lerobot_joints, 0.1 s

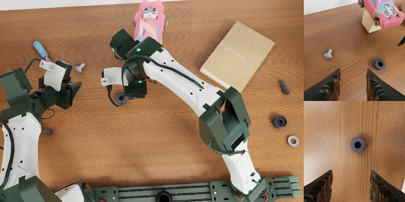R joints 41 127 113 -66 -14 -49, 329 94 121, -2 29 -96, 100 2 -2, 56. L joints 21 79 49 -25 40 37, 345 264 168, 66 -44 -61, -51 -86 7, 41. Camera 16 28 886, 33 -1 -94, -5 -100 -1
{"right_j1.pos": 40.6, "right_j2.pos": 127.1, "right_j3.pos": 113.5, "right_j4.pos": -66.4, "right_j5.pos": -14.3, "right_j6.pos": -48.7, "right_grip.pos": 60, "left_j1.pos": 20.9, "left_j2.pos": 78.6, "left_j3.pos": 48.9, "left_j4.pos": -24.6, "left_j5.pos": 40.2, "left_j6.pos": 36.6, "left_grip.pos": 43}

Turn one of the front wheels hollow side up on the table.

{"right_j1.pos": 42.5, "right_j2.pos": 134.6, "right_j3.pos": 122.4, "right_j4.pos": -69.7, "right_j5.pos": -10.3, "right_j6.pos": -46.7, "right_grip.pos": 66, "left_j1.pos": 25.6, "left_j2.pos": 74.7, "left_j3.pos": 43.1, "left_j4.pos": -24.2, "left_j5.pos": 49.6, "left_j6.pos": 44.2, "left_grip.pos": 42}
